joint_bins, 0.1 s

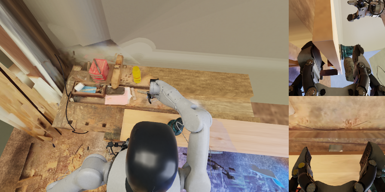R joints -142 91 127 -69 74 35 46, 519 -48 131, 18 0 -98, 3 -100 0, 104. L joints 124 -43 -45 -117 16 -30 46, 195 124 58, 92 -39 3, -8 -11 99, 61. Camera 71 17 1153, 41 2 -91, 8 -100 2

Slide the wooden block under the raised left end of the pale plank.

128 128 128 128 128 128 128 223 128 128 128 127 128 129 128 131
